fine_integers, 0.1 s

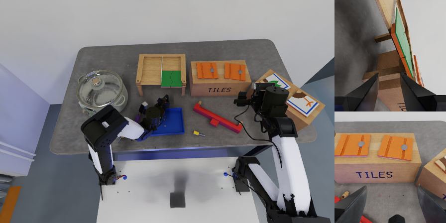R 277 -316 260, 85 -4 -53, -5 -100 0, 61. L 363 29 113, 91 -37 -20, 6 -35 93, 26. Camera -117 22 862, 47 0 -88, -3 -100 -2
27730,-31638,26013,27249,-716,15097,6123,36285,2897,11257,17227,8036,10531,2609

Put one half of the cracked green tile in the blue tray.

27728,-31636,25992,27260,-716,15079,6176,38224,3924,12589,14501,8836,9373,2642
